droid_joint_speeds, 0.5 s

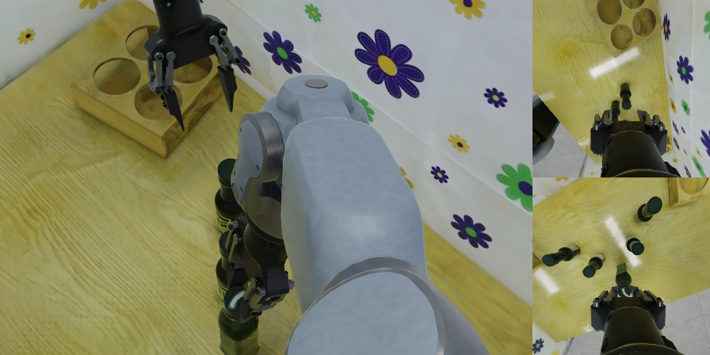R joints 65 61 -108 100 -146 -20 62, 387 -106 180, -23 12 -97, -44 -90 0, 31. L joints -59 -64 105 -75 120 -4 -66, 524 81 218, -13 -35 -93, 94 -34 0, 61. Camera 123 -395 1065, 39 36 -85, 68 -73 0

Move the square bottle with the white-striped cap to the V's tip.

[-0.11, 0.05, -0.01, -0.01, -0.15, -0.05, -0.10, 1.00, 0.00, 0.00, 0.00, 0.00, 0.00, 0.00, 0.00, 0.40]
